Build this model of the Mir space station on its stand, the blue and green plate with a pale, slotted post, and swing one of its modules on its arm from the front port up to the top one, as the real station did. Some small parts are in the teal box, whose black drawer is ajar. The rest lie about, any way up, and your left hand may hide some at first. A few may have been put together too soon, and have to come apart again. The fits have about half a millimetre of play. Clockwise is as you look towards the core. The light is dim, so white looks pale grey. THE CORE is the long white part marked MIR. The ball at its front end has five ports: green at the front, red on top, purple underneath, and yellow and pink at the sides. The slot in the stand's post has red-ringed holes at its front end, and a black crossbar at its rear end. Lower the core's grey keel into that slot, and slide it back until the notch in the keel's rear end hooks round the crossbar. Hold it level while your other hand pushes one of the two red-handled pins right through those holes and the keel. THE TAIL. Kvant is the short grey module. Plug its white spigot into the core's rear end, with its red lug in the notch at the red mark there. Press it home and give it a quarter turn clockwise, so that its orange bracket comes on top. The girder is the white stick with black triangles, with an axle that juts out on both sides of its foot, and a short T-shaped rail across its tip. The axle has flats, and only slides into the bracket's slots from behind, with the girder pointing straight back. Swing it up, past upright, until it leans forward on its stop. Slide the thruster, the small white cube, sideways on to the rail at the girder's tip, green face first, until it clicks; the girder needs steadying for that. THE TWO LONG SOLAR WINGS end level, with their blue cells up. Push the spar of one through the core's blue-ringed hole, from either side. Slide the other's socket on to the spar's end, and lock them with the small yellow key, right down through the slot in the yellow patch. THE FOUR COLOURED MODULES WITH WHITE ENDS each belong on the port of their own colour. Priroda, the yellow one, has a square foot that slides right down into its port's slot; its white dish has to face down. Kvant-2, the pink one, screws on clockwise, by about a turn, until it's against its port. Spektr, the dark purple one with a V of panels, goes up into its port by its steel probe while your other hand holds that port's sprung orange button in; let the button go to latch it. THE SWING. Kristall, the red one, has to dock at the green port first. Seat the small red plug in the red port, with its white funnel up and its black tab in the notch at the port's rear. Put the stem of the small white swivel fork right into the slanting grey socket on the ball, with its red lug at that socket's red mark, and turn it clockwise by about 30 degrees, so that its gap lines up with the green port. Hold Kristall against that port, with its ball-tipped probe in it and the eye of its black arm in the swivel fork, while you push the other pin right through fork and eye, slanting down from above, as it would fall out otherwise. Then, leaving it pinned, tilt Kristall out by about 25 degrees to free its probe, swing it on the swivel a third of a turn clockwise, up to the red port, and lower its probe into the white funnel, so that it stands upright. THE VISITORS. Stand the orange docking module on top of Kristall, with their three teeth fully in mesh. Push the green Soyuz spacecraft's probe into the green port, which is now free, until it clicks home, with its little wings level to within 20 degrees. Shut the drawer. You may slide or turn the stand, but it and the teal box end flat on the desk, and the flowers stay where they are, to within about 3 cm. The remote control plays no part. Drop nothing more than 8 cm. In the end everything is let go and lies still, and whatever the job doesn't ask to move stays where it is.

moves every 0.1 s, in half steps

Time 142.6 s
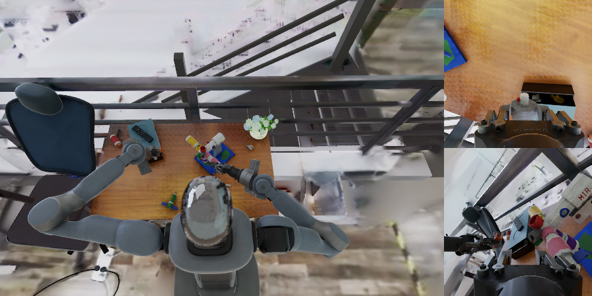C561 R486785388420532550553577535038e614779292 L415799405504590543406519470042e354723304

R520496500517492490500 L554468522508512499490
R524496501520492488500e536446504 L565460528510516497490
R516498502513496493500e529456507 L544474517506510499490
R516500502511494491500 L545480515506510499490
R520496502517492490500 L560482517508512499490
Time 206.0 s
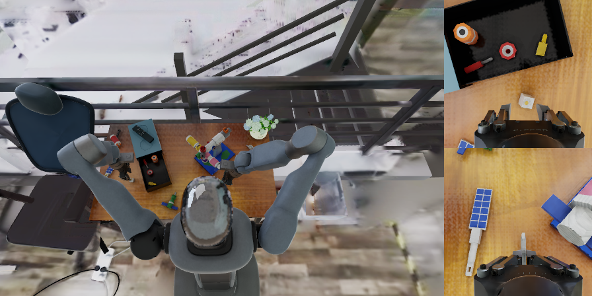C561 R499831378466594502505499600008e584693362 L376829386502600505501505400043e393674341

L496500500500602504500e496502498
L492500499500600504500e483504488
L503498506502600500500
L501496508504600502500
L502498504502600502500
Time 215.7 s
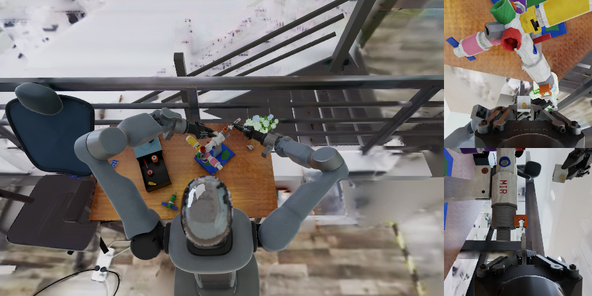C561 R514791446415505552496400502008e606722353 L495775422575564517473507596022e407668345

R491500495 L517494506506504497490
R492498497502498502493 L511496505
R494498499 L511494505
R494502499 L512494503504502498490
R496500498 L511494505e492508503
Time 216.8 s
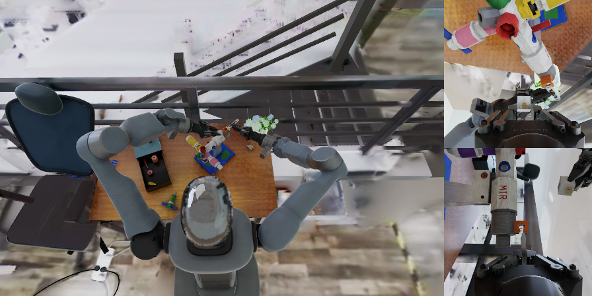C561 R512791445414503551497400501008e605723353 L500773423577562517475504597022e407670347

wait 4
R500502504500502500493
R497504506500504502493
R496504502
R496502498
hold
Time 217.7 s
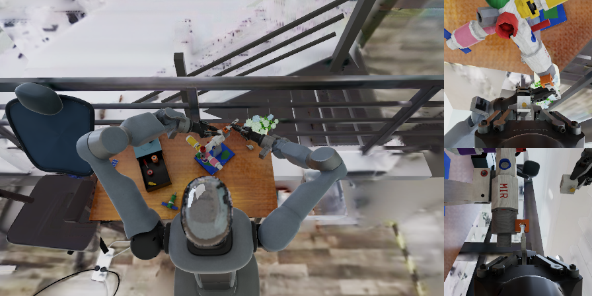C561 R512791446415503553497400501008e605723353 L500773423577561517476503597022e407670347

hold
R496500498502500502493
R493500493
R491504491
R493502491
R495502493
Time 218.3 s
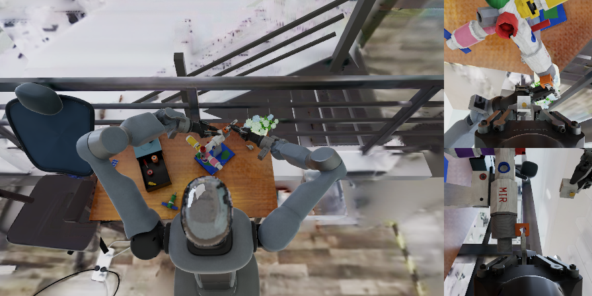C561 R510791444415501553499400501008e605724353 L500773423577561517476503597022e407670347

R495502493
R495500493
R491500491
R491502491
R491502489
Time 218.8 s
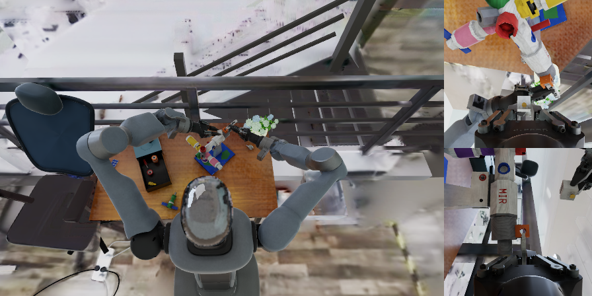C561 R510791444416501554498400500008e606723353 L500773423577561517476503597022e407670347

R500500500500500500493
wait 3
R500500500
R504500502
R504500502502498498493
R502498502504498496493
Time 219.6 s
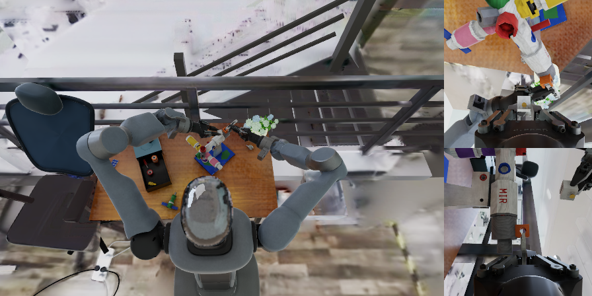C561 R510791444415502553498400499008e606723353 L500773423577561517476503597022e407670347

R502498500507498495493
R502498500507498495493
R500500498
R496500498
R493500493
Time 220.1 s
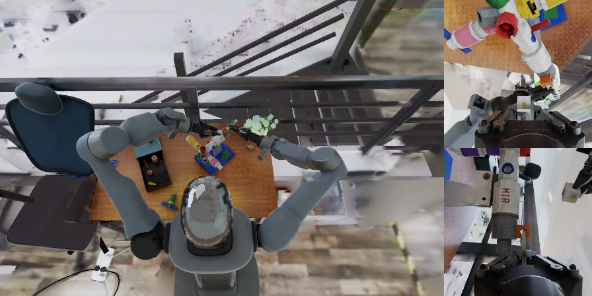C561 R510791444415502552495400496008e605723353 L500773423577561517476503597022e407670347

R491500491
R495500493
R498500496
R498500496
R496502496
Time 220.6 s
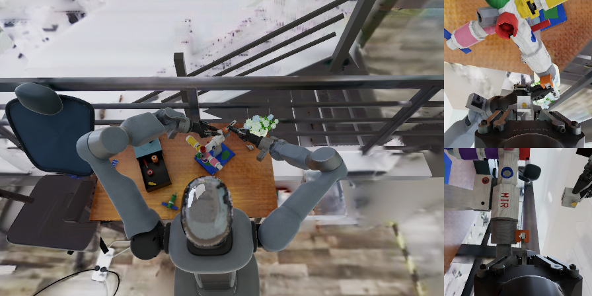C561 R508790443415502552495400496008e606723353 L500773423577561517476503597022e407670347

R497502494
R497502494
R497502494
R496502496
R496502496
R496502496
R496502496
R496502496
R496502496
R500500500
hold
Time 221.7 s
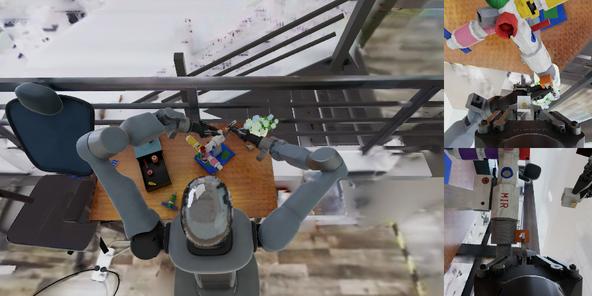C561 R508790442415502552495400496008e606723353 L500773423577561517476503597022e407670347

hold
hold
hold
R500498500513500489493
R498494500525500479493
R498492498527500473493
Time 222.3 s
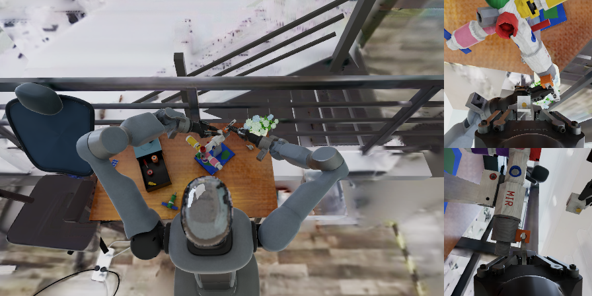C561 R508790442415505552485402484008e606720353 L500773423577561517476503597022e407670347

R498492498525500473493
R498492496525500475493
R498492496525500475493
R498492496525502475493e512482485
R496492496527502475493e512484485
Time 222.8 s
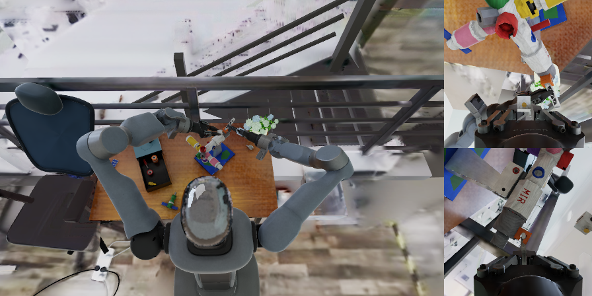C561 R508788442417513555462416462008e607714351 L500773423577561517476503597022e407670347

R497492494527500475493
R497492494525500473493
R497492494525500473493
R495492493525500475493
R495494495525500475493
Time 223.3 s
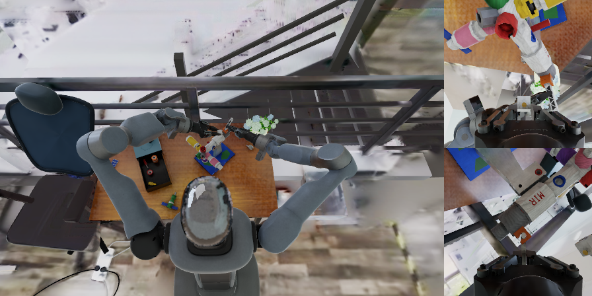C561 R507787441421519559444439444008e607707349 L500773423577561517476503597022e407670347

R495494495527500475493
R495494493527500475493e503486494
R495496493525502475493e505492491
R495496493525502475493
R495496491525500475493
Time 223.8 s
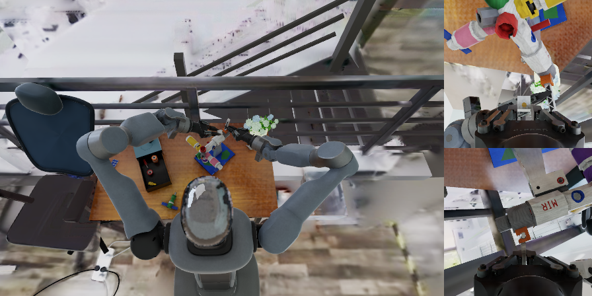C561 R505786440427523564432471433008e605702349 L500773423577561517476503597022e407670347

R495498491525500475493e502494496
R495498493525500475493e509506493
R497500494525502477493
R495498493525502475493
R493500491525500475493e502504500
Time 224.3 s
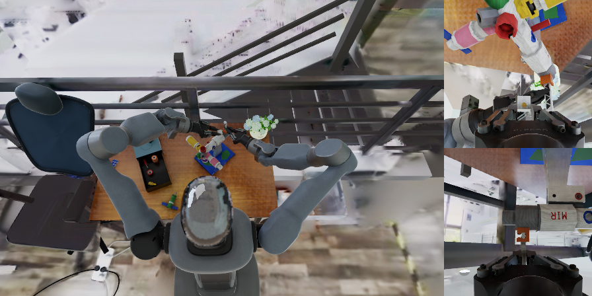C561 R504786439432524570429506429008e603699350 L500773423577561517476503597022e407670347

R495500491525500475493e513520495
R497502494525502477493
R493502493525500477493
R495502493525500475493e499512506
R495504493525500475493e504520504
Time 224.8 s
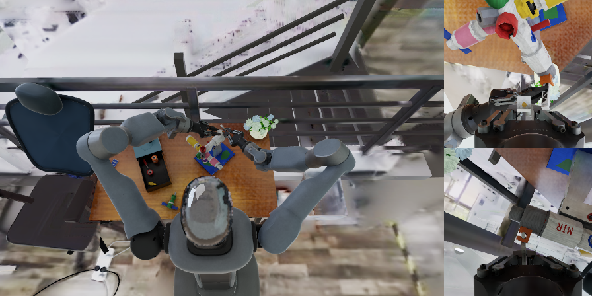C561 R503786437438522575435540435008e602701351 L500773423577561517476503597022e407670347

R498502496514502487493
R500504498
R500504498
R500504498
R500504498
R500504498
R500504498
R500504498
R500504498 L502464500507490489490
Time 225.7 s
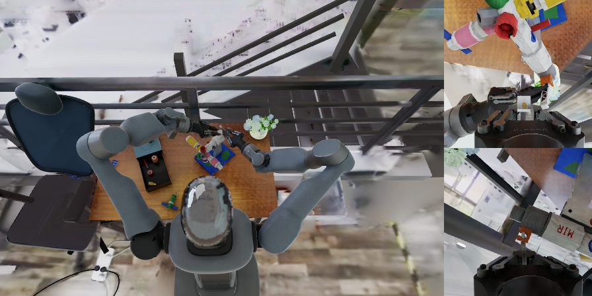C561 R503786437439521577436545437007e602702352 L500772423578560519474503597022e406669345

L504428500514480480490
L507412493515476476490
L510414487513478475490
L510418487513478475490
L509422491513478477490
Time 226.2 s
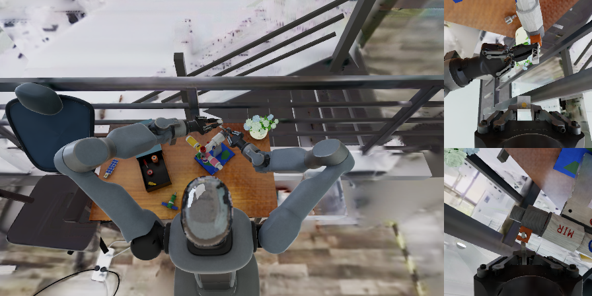C561 R503786437439521577436545437007e602702352 L500752425581541541456497590022e396666334

L511488489510480479490
L509548491510480479490e471558543
L504572484504486486490e466570548
L508564487504486484490
L509558495510484481490
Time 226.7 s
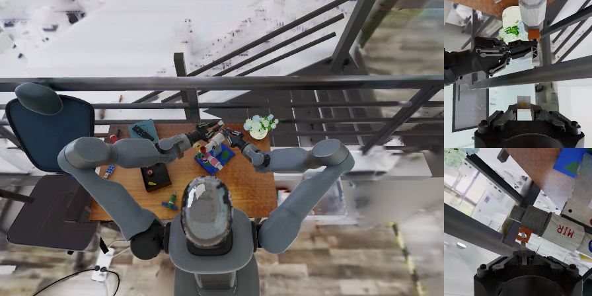C561 R503786437439521577436545437007e602702352 L501757425578519560439496579022e391678342

L508568487504488486490e491580557
L505558495501490490490e465596540
L505536507503490488490
L507534507503492490490
L505528507503494494490e480570518
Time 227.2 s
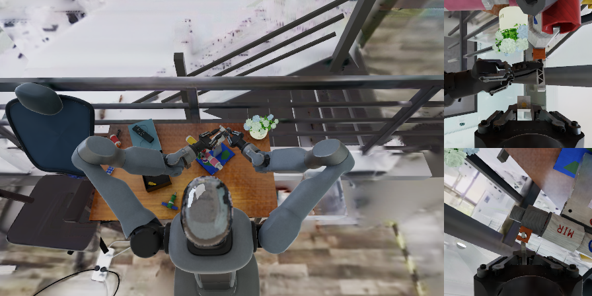C561 R503786437439521577436545437007e602702352 L503768425574509567433499574022e388697352

L501522506501494494490e479562510
L499516506501494494490
L502510504
L503506506e479538493
L505502509e471546489
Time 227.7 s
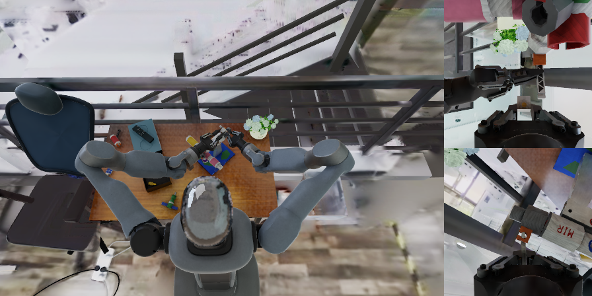C561 R503786437439521577436545437007e602702352 L504771426572507569431500572022e384707353

L499504512
L503502510
L503504510e483536492
L504504504e483534492
L498502504
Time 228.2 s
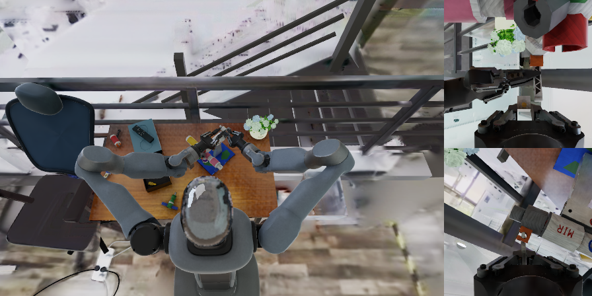C561 R503786437439521577436545437007e602702352 L504771428572507569431500572022e380714351

hold
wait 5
L498500502
L496502504502502502490
L495502505e478530483
L493502505502502502490e472540479
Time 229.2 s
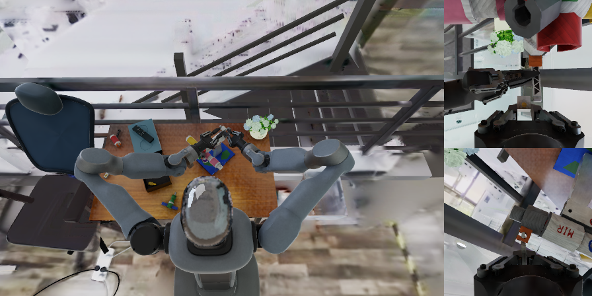C561 R503786437439521577436545437007e602702352 L504772429573507568432499573022e378717350

L494500503
hold
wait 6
L500500502
L500500504500502498490
L497500506e487524488
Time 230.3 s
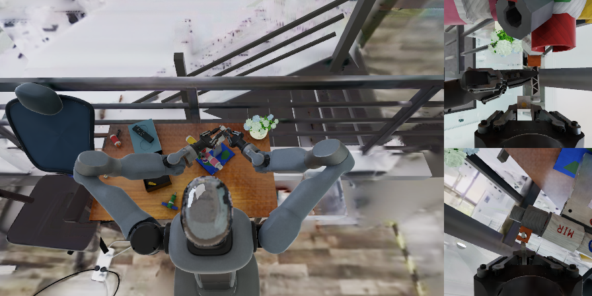C561 R503786437439521577436545437007e602702352 L503772429574507567433499574022e376720348

L493502507e484528484
L491500507
L491500509
L493500509
L491498509e489518489
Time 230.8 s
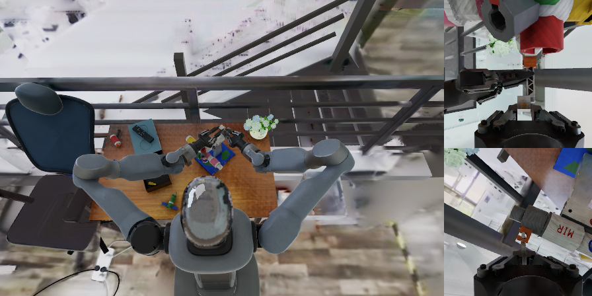C561 R503786437439521577436544437007e602702352 L502772431574507567433499574022e374723346

L491498509e487522486
L488500513
L491498511
L493498509
L493498507
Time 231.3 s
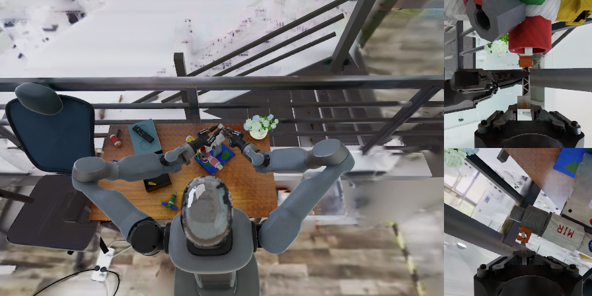C561 R503786437439521577436544437007e602702352 L500772432574506567433499574022e373726345

L491498509e491516489
L493498509e491518489
L495498505
L496498504
L496498504
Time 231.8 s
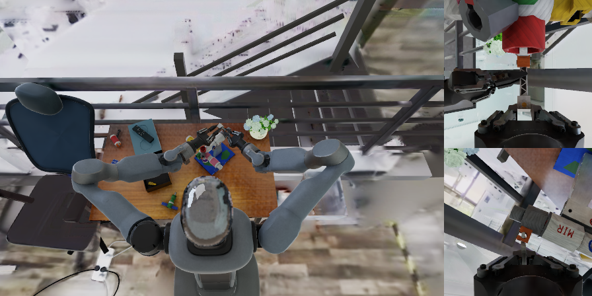C561 R503786437439521577436544437007e602702352 L500772433574507567433499574022e372728343

L496500504
L496500504
L496498504
L496498504
L496498504
L496498504
L496498504
L498500504
R500504498500498500514 L498500504500498500514
R500504498500498500512 L498498504500498500512
R502504498498500500509 L498500504500498500510
R504498504
R502494504
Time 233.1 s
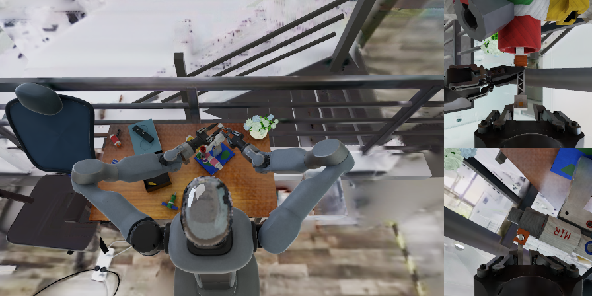C561 R502787436439522576437544436018e603703352 L499772434573506568432499574032e371728343

R502492504
R502494504
R511490493 L482498480
R518486480 L464496460
R523484475 L467500442495506509506
R523484475e539508462 L482500431492512515506
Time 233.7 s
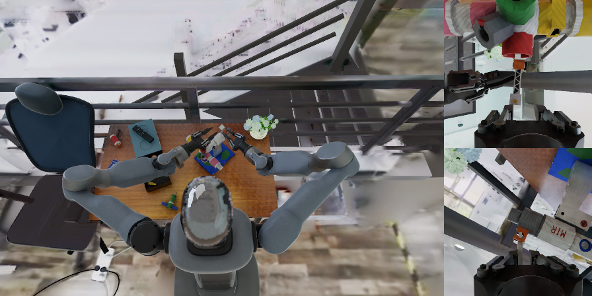C561 R506786432439523576437544436018e606702348 L493772426574511566434498575035e366726335

R514488487e530512471 L494494427493514521500
R506490501 L503500420491516529500
R501490506 L509494443494512519500
R503492506 L506492444494512517500
R503492506 L504504432491514525500
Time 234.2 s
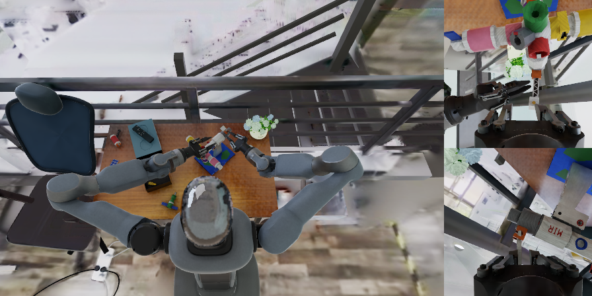C561 R507786430439523576437544436018e609703345 L492773412576530558442491581038e360720325

R503492506 L506494448496510518500
R503492506 L506496444494512517500
R503492506 L502502432489514527500
R504492504e509508493 L506494448494512517500
R504494504e509510493 L508498449496512518500
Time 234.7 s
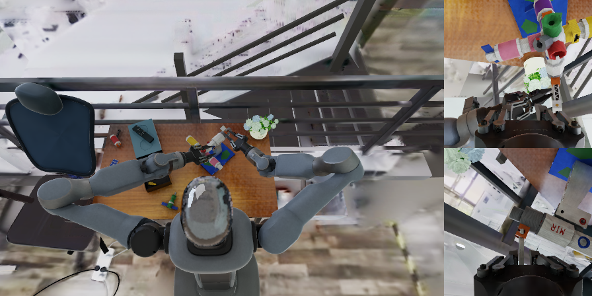C561 R507785431439522576436544437018e610704344 L493773398574547547453486587038e359715319

L501518438491514529500
L508530434490518531500
L506546444490518531500
L502534466494512519500
L502536468494512517500
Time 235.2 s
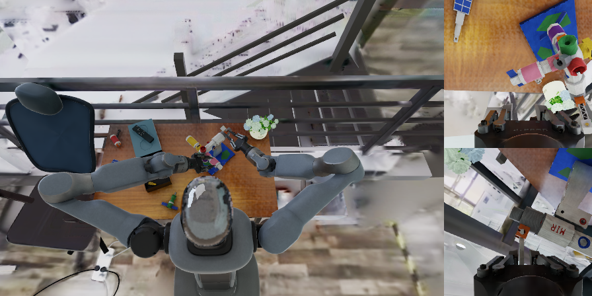C561 R507785431439522576436544437018e610704344 L492782385564569534468483593038e362708325

L501554460491514527500e535450544
L502540468494510519500e534448538
L497538473494510519500
L496554461491514527500
L500540470493510521500
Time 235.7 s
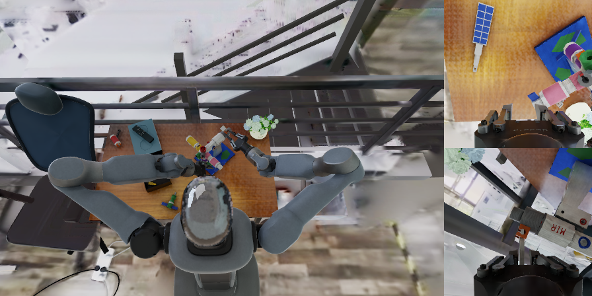C561 R507785431439522576436544437018e610704344 L492794377551583523482485597038e372698335

L499540472493510521500e560440541
L498554462491514527500e584422554
L495538475494510519500
L495538475494510519500
L496554465491512527500e603444550
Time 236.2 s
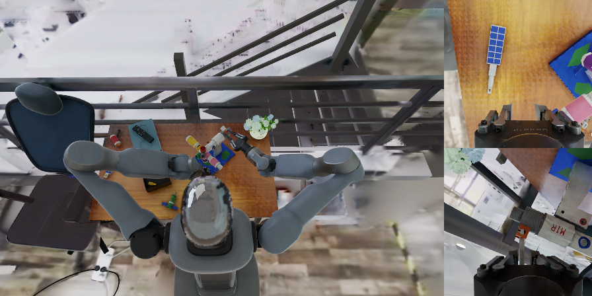C561 R507785431439522576436544437018e610704344 L492805368536593512494489599038e388687346

L500540470493510521500e597438535
L492538479495510522500
L494552467491512527500
L499540472492510519500e599466528
L503536474494510517500e607466518
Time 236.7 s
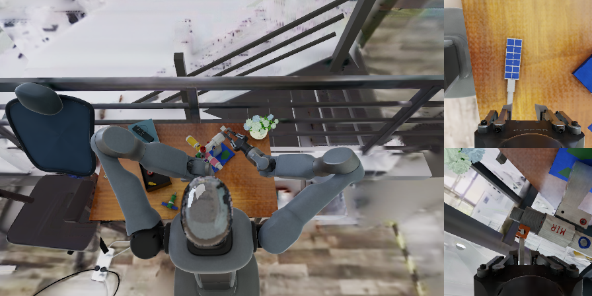C561 R507785431439522576436544437018e610705344 L492816360518598503505496600038e412678356

L491542475495510524500
L495542473493510521500
L502536486497506512500
Re504508496 L503532492497502506500e538514517
Re504508496 L499528494e527514513
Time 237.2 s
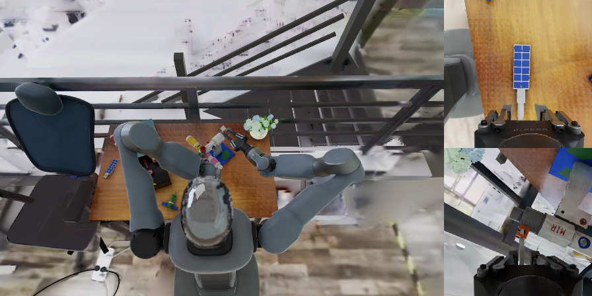C561 R507785431439522576436544437018e611705344 L492825356506600500511500599038e428679361

L498524498500502504500
L498520496
L498516498
L496514498
L498514498
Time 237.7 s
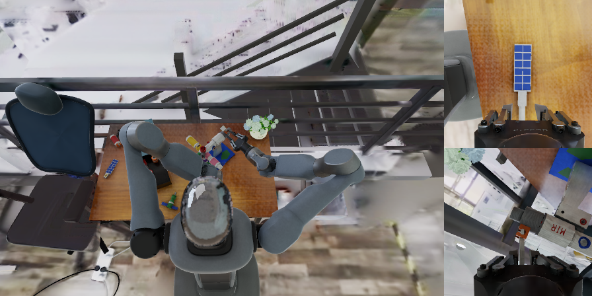C561 R507785431439522576436544437018e611705343 L492829356505600499512500599038e431682363

L498514498498500502500
L498514498
L498510498e497516510
L496506498e495512507
hold
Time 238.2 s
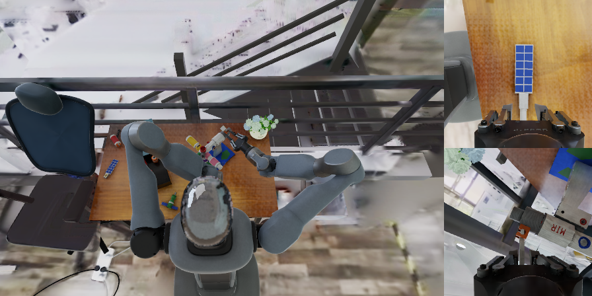C561 R507785431439522576436544437018e611705343 L491831355504600499511501599038e432684365

hold
hold
L502516500
L502528502500502502500
L498532502
L500526502
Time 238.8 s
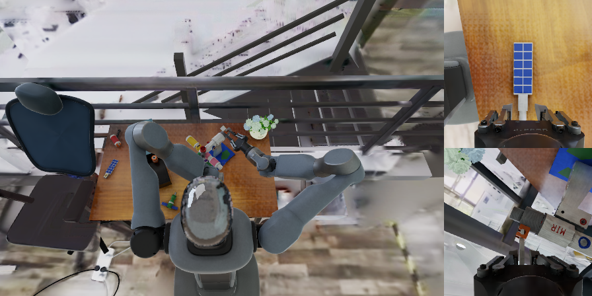C561 R507785431439522576436544437018e611705343 L492836356504600499512501599038e433688367

L498516500e493524511
L498512500e489522509
L502512500
L502512500
L500512500
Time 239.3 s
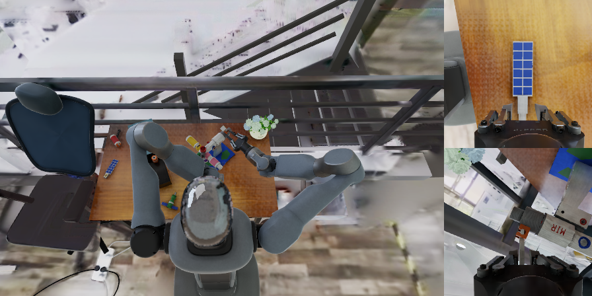C561 R507785431439522576436544437018e611705343 L492838356504600499512501599038e432692368

L498514500
L498514500
L498510500
L498506498500500500462e494512503
L498502500500500500462e494510503
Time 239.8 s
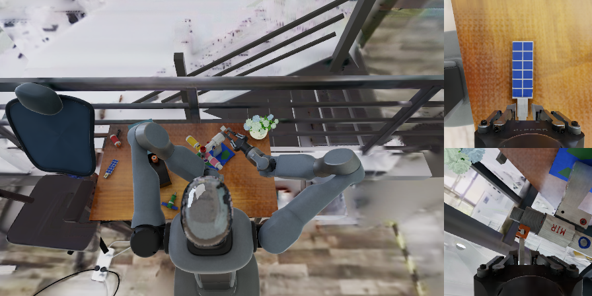C561 R507785431439522576436544437018e611705343 L492841356504600499512501599021e433694369

L500500498498500500473
L500500498498500500484
L500500500500500500484
L500500498500500500484
hold
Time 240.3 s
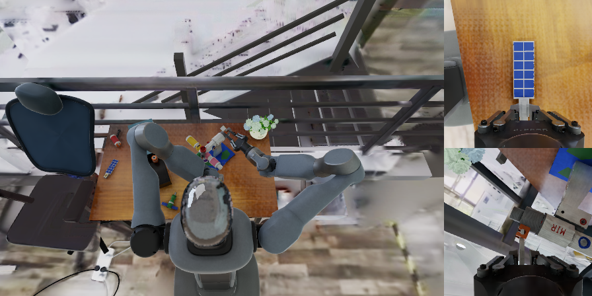C561 R507785431439522576436544437018e611705343 L492841356504600498512501599017e432694369

hold
hold
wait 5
R514498500489502511500 L500470500
R526496499477506522500 L500442500500496502490
R538490504475508523500 L503432506500482500490
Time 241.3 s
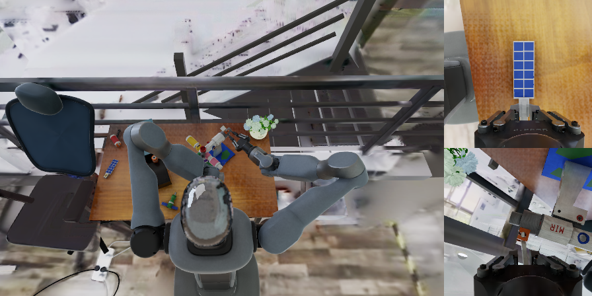C561 R510785430439525575431530434018e614706339 L492834356503600498508502600017e430689367

R534490502475508523500 L503438506500470500490
R536488504475508525500 L501444510502464500490e494446469
R534490502473508525500e532518449 L503446508502464500490e502442466
R538490504473508523500e530520449 L501446512502464500490
R536490504475508523500 L503446510500464500490
